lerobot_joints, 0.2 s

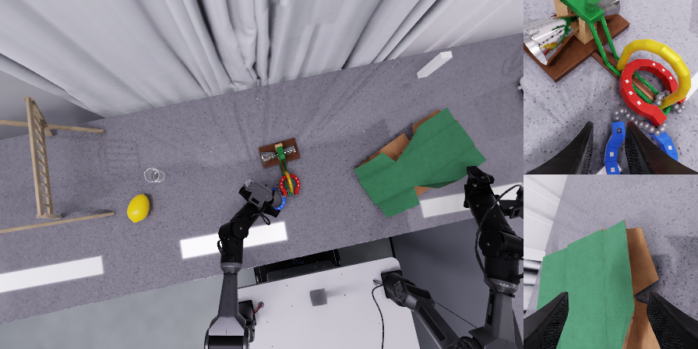R joints -30 77 -60 0 27 55, 347 -487 151, 69 -39 -61, -72 -25 -65, 71. L joints -11 106 -76 -47 39 60, 435 105 41, 41 -54 -74, -69 -71 13, 27. Camera 430 129 867, 8 -1 -100, -20 -98 0
{"right_j1.pos": -29.7, "right_j2.pos": 77.3, "right_j3.pos": -60.5, "right_j4.pos": 0.3, "right_j5.pos": 27.1, "right_j6.pos": 55.2, "right_grip.pos": 71, "left_j1.pos": -11.3, "left_j2.pos": 105.6, "left_j3.pos": -75.7, "left_j4.pos": -46.6, "left_j5.pos": 39.2, "left_j6.pos": 60.4, "left_grip.pos": 27}

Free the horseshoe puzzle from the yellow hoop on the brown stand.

{"right_j1.pos": -29.7, "right_j2.pos": 78.5, "right_j3.pos": -60.3, "right_j4.pos": -1.5, "right_j5.pos": 23.4, "right_j6.pos": 54.9, "right_grip.pos": 72, "left_j1.pos": -11.4, "left_j2.pos": 103.1, "left_j3.pos": -76.3, "left_j4.pos": -48.7, "left_j5.pos": 41.5, "left_j6.pos": 61.4, "left_grip.pos": 27}
